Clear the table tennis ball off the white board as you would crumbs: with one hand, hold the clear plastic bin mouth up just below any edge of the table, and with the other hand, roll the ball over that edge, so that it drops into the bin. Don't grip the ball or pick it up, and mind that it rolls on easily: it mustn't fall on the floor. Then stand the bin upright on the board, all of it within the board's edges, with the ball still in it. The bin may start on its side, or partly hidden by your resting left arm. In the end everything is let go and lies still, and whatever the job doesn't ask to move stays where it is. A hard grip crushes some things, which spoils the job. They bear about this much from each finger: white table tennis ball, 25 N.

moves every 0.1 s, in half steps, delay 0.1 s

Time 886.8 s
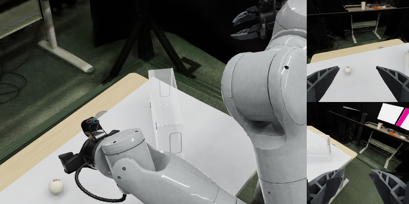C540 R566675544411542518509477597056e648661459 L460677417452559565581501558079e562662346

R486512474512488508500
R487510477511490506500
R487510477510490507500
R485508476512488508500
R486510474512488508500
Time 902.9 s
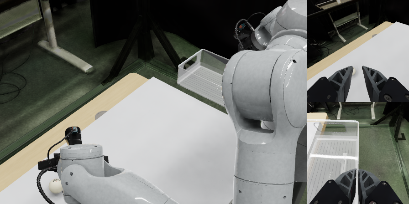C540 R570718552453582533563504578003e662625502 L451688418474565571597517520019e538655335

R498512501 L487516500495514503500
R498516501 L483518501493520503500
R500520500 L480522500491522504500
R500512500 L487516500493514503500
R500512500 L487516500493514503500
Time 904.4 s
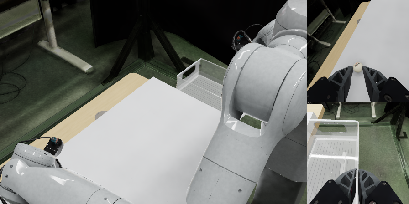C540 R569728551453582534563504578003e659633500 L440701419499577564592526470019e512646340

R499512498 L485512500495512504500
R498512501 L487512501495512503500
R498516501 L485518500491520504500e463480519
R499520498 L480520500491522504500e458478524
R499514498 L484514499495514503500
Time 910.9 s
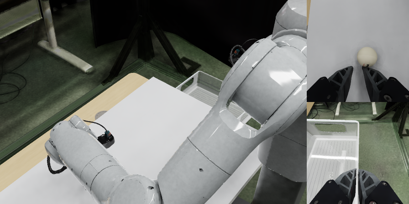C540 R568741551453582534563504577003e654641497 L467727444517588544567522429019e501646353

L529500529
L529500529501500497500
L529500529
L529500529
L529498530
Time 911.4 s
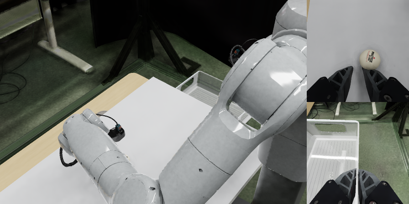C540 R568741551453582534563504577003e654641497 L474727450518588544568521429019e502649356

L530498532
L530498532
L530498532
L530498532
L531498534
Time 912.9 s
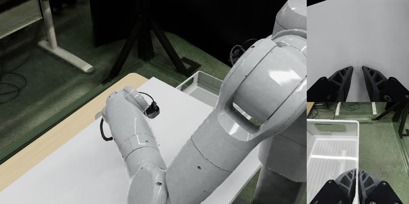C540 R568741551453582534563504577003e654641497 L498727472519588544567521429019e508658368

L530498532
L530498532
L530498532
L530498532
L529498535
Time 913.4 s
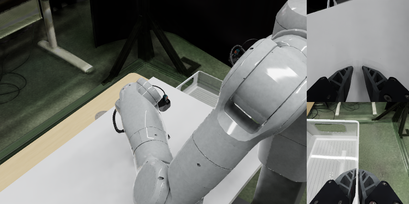C540 R568741551453582534563504577003e654641497 L506727480519588544567521429019e510660374

L529498535502500499500
L530498532
L529500530
L530500532
L529498533
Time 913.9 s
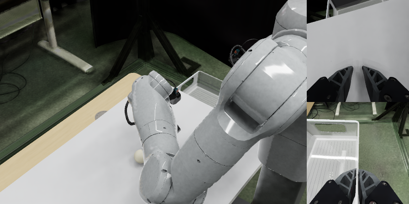C540 R568741551453582534563504577003e654641497 L514727488519587545567521429019e513662381

L529498533
L530498532
L530500532501500497500
L530498532
L528498531
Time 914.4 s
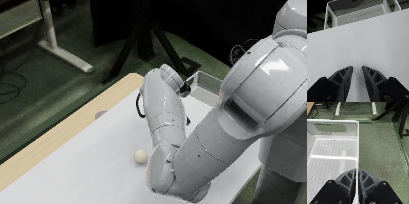C540 R568741551453582534563504577003e654641497 L521727495520587545568521429019e516663387

L530498532
L530500532
L530500532
L530498532
L529498533
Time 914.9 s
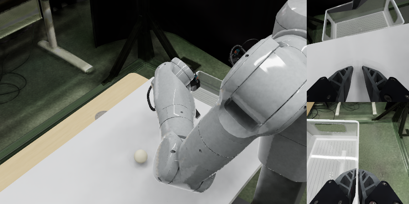C540 R568741551453582534563504577003e654641497 L529727503521587545568520429019e519663394

L529498533
L529500530
L529500530
L529498530
L527498529
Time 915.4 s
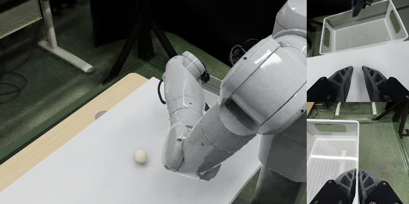C540 R568741551453582534563504577003e654641497 L537727510521587545568520429019e523663402

L523498527502502499500
L516500521
L508500512e516500510
L510498511e516502510
L511498510
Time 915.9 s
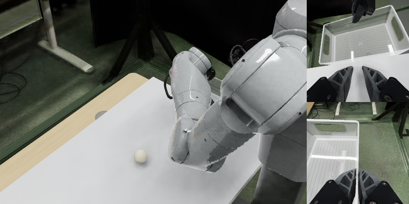C540 R568741551453582534563504577003e654641497 L541727515521587545567521429019e527663407

L511498510
L507500510
L507500510
L507498510
L507498510
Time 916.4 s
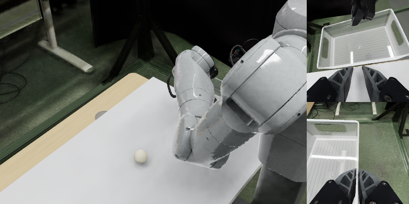C540 R568741551453582534563504577003e654641497 L544727517522587545567520429019e529662408

L503498507
L500498504
hold
hold
hold
L492486493499498498511
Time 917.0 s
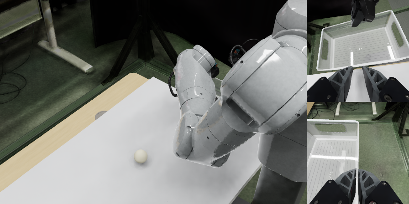C540 R568741551453582534563504577003e654641497 L545727518522587545567520429019e529662409

L483474482499498498511
L474462472501498497506
L471456465500496496500
L467456462499496494500
L466458460
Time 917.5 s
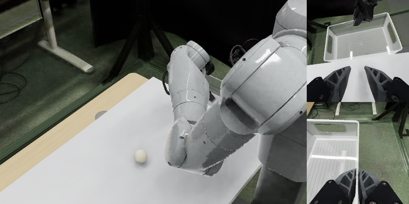C540 R568741551453582534563504577003e654641497 L540719511523587545569518430029e524663403

L462466456498498496500
L463472453500496496500
L459484450500496496500
L460494448497498495500
L458498447497498495500
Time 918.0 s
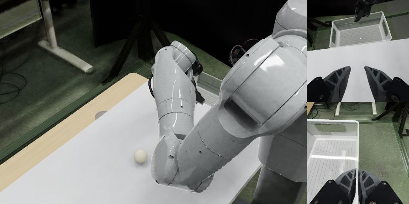C540 R568741551453582534563504577003e654641497 L530713500525586544571515431029e517663392

L458500447500496496500
L458502447500496496500
L460502446
L458500447498496496500
L460500446497496495500
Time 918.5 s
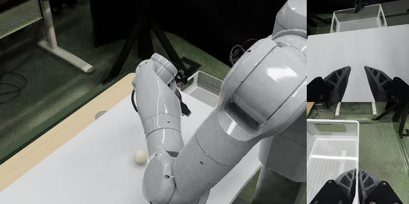C540 R568741551453582534563504577003e654641497 L518713485527586544574511433029e513662378

L460500448
L458502447498498496500
L460502446497496495500
L457500445498496496500
L458500447498496496500
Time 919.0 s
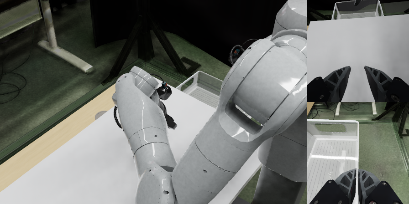C540 R568741551453582534563504577003e654641497 L509713473529585544575508435029e511660368

L458502447498496496500
L458502447500498496500e482474456
L459502444497498495500e480472456
L453504442497496497500
L459500449
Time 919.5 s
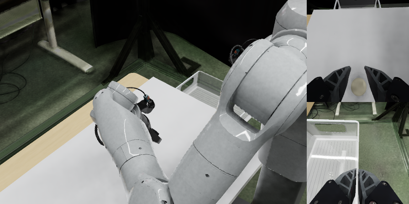C540 R568741551453582534563504577003e654641497 L498713458532584544577504437029e508654357

L473502466
L478502472498498496500
L479502470
L473502466499496498500e487478477
L483500477e487478482
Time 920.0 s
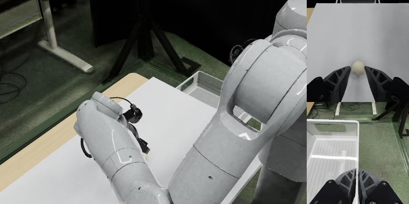C540 R568741551453582534563504577003e654641497 L492714451533584544578502438029e507651353

L484502481
L489500485499500498500
L489500485
L490500487
L490500489
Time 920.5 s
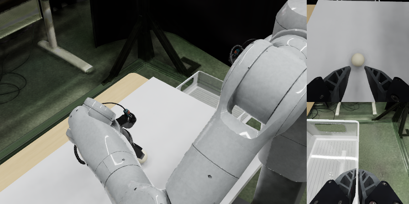C540 R568741551453582534563504577003e654641497 L489714447533584543579501438029e505648349

L493500490
L493500490e490486493
L493500490499498498500e488484492
L494502492
hold
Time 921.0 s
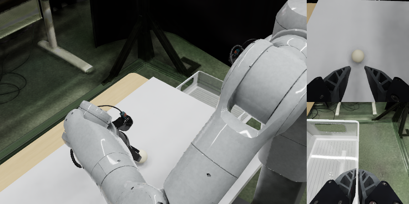C540 R568741551453582534563504577003e654641497 L487714444533584543579500439029e504646348

hold
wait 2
L500512500
L501524502
L504530505
L504532505500502500500
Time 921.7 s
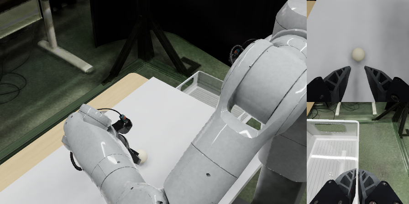C540 R568741551453582534563504577003e654641497 L487717444533584543579500439029e504647349

L504534505
L504532505
L505530506
L505530506
L508520512
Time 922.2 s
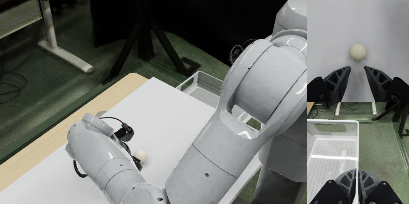C540 R568741551453582534563504577003e654641497 L488725445533584543579500439029e506649351

L511512515
L513504518
L516502519
L514498520
L515498522
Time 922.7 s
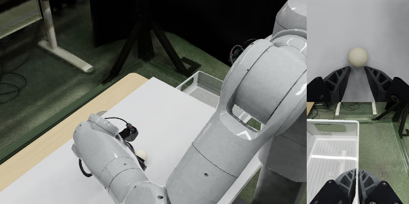C540 R568741551453582534563504577003e654641497 L491728449533584543579500439029e506652354

L515498522
L516498521
L516498521
L517498523
L517498523500502500500
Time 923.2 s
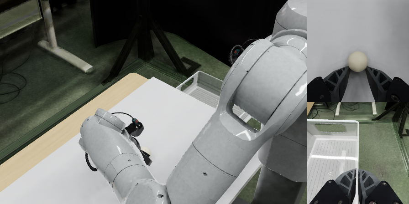C540 R568741551453582534563504577003e654641497 L494728453533584543579500439029e507653357

L517498523
L517498523
L517498523
L518498525
L518498525
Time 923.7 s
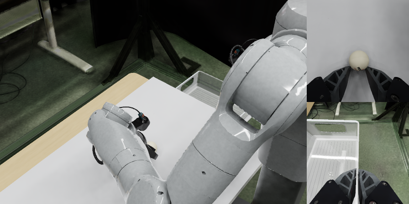C540 R568741551453582534563504577003e654641497 L498728459534584542579499438029e507655360

L518498525
L518498525
L518498525
L518498525
L518498525
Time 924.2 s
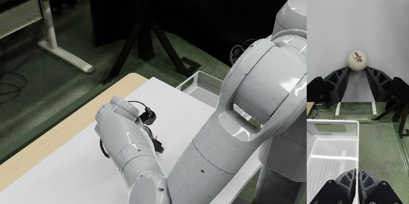C540 R568741551453582534563504577003e654641497 L503728465534584543579500438029e508657364

L518498525
L518498525
L519498527
L519500527
L519500527
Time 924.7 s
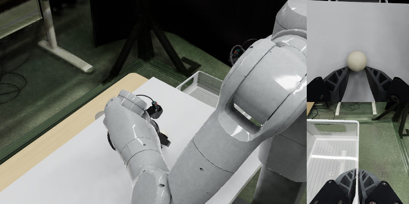C540 R568741551453582534563504577003e654641497 L507727470534584543579500438029e509659368

L518500525502500499500
L521498526
L520498524
L521498526
L519500527
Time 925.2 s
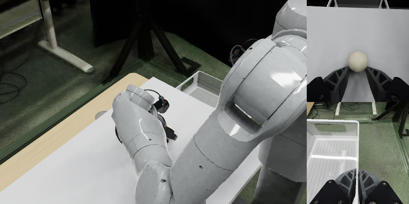C540 R568741551453582534563504577003e654641497 L513727477534584543579500438029e511660373

L519500527
L519498527
L520498528
L522498528
L522500528
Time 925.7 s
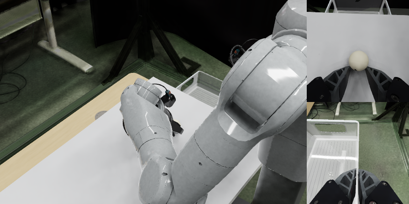C540 R568741551453582534563504577003e654641497 L517727482534583543579500438029e512662378

L522500528
L520498528
L520498528
L522498528
L522500528
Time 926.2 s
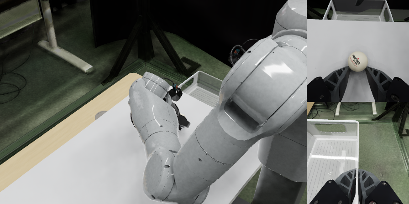C540 R568741551453582534563504577003e654641497 L523727490534583543579500438029e515663384

L522500528
L522498528
L522498528
L521498530e519506527
L522500529e520504528
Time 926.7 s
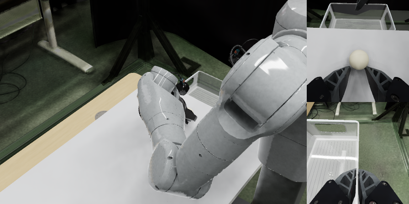C540 R568741551453582534563504577003e654641497 L528728497533584543579501438029e517663390

L524498528
L521500526
L522498529502500499500
L522498529
L522500529
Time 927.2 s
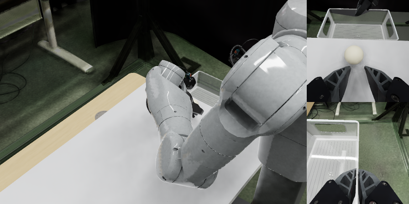C540 R568741551453582534563504577003e654641497 L533728503534583544579500438029e521664396

L522498529
L522498529
L522500529
L523500531
L523498531
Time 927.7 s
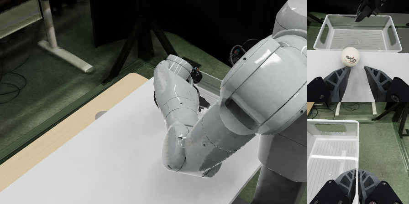C540 R568741551453582534563504577003e654641497 L539728511535583544579500438029e524663404

L520498528
L517500523
L515500517
L510498511
L507498510
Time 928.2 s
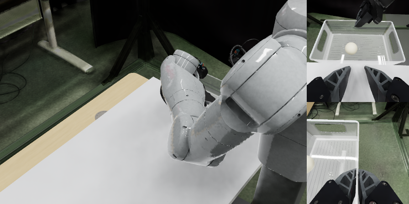C540 R568741551453582534563504577003e654641497 L543728516535583544579500438029e527662409

L506498513
L508498512
L507498510
L507500510
L508498512
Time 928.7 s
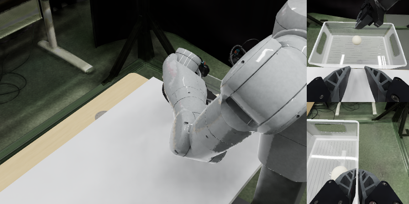C540 R568741551453582534563504577003e654641497 L545728518535583544579500439029e528661411

L506498508
L504498505
L502498504
hold
hold
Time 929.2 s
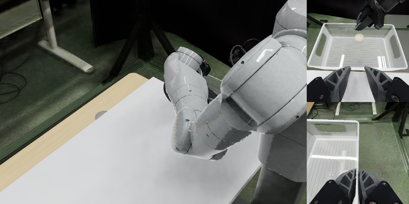C540 R568741551453582534563504577003e654641497 L546728519534583544579500438029e528660412

hold
hold
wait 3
L496490495
L491478491
L490474487502500499500
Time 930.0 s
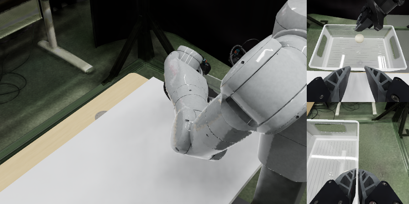C540 R568741551453582534563504577003e654641497 L545725518534583544579500438029e528661411

L492476488
L491476486
L492478488
L490478489
L490476489501500497500
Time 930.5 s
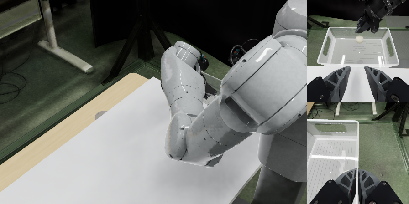C540 R568741551453582534563504577003e654641497 L543719516535583544579500438029e525661408

L490474489
L490472487
L490472489
L489472490
L490472487
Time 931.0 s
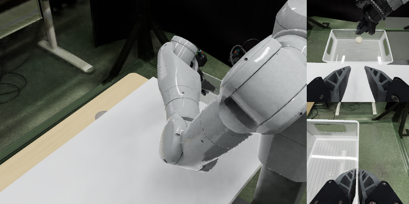C540 R568741551453582534563504577003e654641497 L541714513535582545579500438029e522661405

L491478491
R500494500 L490480489501500497500
R500488500 L489480485e500506485
R500484500 L486478484e500506485
R500484500 L491476485
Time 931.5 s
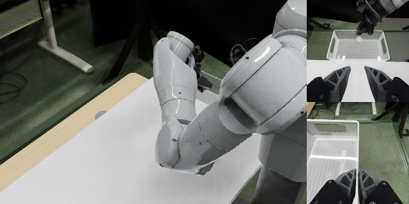C540 R568739550453582533563504577003e655641498 L539708510536582545578500438029e520661402

R500486500 L486478484502500499500
R500486500 L485478483
R500486500 L489480485
R501480502 L491482485
R501472502 L488484484
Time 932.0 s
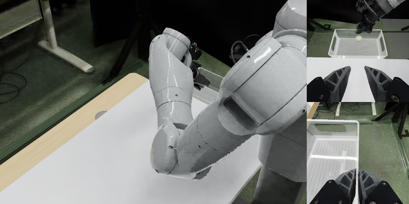C540 R569736551453582533563505577003e656638498 L536703507536581546578500438029e517661399

R501468502 L486486484
R500468500502498499498 L488484484501500497500e497504484
R500470500 L487484482e498504481
R500470500 L487486482
R500472500501500497498 L488488484
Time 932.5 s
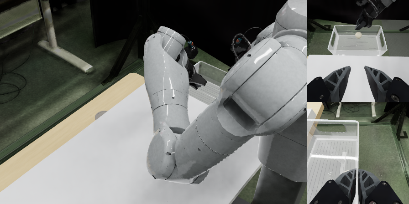C540 R569729551454582534563504578003e659634500 L533699503537581546578500438029e516661396

R500472500 L489490485
R499470498 L488492484502498499500
R500468500 L490492483
R500468500 L490492483
R500468500502498499498 L491490485
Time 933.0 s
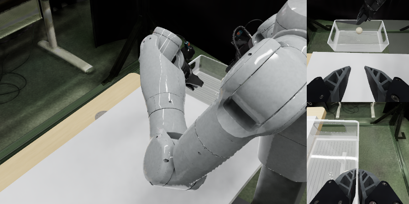C540 R569722551454582534563503577003e660629501 L530697499537580547579501438029e514661392

R500470500 L491492485
R502470499 L491492485e481492482
R500476500 L493494485e481492482
R495480494502500499498 L485494483
R491480486 L485492478501500497500
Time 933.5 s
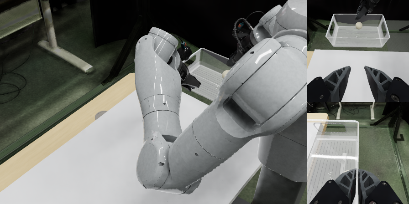C540 R569715551455582535563502578003e662624502 L528695496537580547579500438029e511660388

R487476482 L484490474
R486476484502498499498 L484490474
R488480488 L488492479
R487490486 L486492480
R489496485 L487490477e479486474
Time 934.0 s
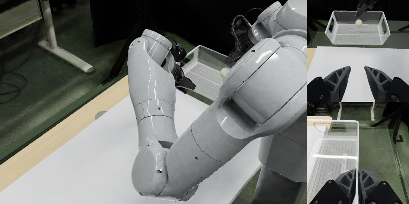C540 R566710548455582536563500578003e663624502 L524692490538580548579500438029e508659383

R485498483 L485490476e478484471
R485498483 L482490475501500502500
R486498484 L486492480
R487500486 L486492480
R486500484 L487490477501500497500
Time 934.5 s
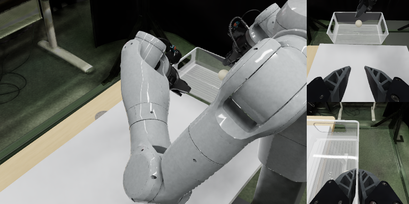C540 R564710544455582536563500578003e662626502 L520690485537579548579500438029e505656377

R485498483 L485490476
R485498483 L484490474e480482472
R487498486 L488492479e479480474
R487498486 L484492479
R486498484 L487490477
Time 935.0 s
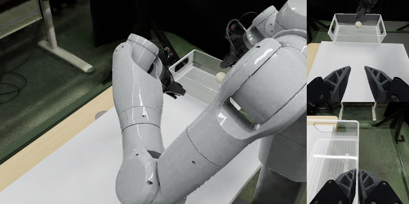C540 R561710541455582536563501578003e661628501 L517688480538579548579500438029e502653371

R485498483 L484490474502500499500
R484498483 L484490474
R485498487 L486492480e487482477
R484498485 L488492479e485480478
R483498482 L485492476
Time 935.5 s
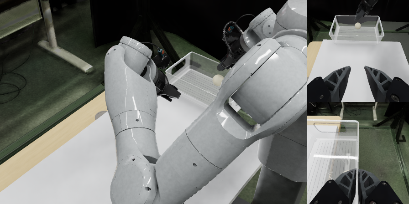C540 R558710538455582536563501578003e660631500 L513686475539578549579500438029e500651367

R480498476 L485490476
R485498483 L490492483501500497500
R483498482 L496496491
R482498480 L500500496e490488493
R477498475 Le489486494
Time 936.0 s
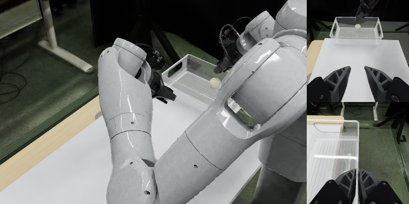C540 R555710533455582536563500578003e658636499 L511684471539577550579500438029e499649363

R478498477
R477498475
R477498475
R477498475
R477496475
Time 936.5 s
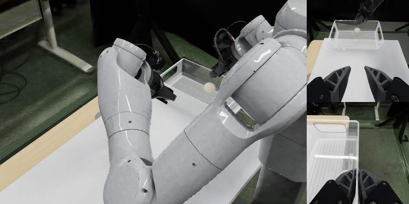C540 R551711528456582536563500578003e655641497 L511684471539578550579500438029e498647362

R478496477
R477498475
R479498474 Le492490497
R479498474 Le490488498
R478496477
